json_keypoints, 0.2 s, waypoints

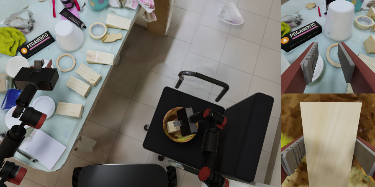R 461 -313 -269, -7 37 -93, 99 17 -1, 57. L 686 284 133, 81 -3 -58, -4 -100 -1, 26. Camera 297 -110 1080, 25 0 -97, -1 -100 0
{"right": {"points": [469.9, -357.0, -158.1, 423.2, -319.5, -269.1, 499.5, -306.6, -269.8]}, "left": {"points": [588.2, 287.8, 202.7, 684.9, 261.1, 133.0, 687.0, 307.5, 133.5]}}

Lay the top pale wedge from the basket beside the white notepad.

{"right": {"points": [469.8, -357.0, -158.2, 443.4, -316.1, -269.4, 479.3, -310.1, -269.7]}, "left": {"points": [588.2, 287.8, 202.8, 684.9, 261.0, 133.1, 687.0, 307.7, 133.6]}}
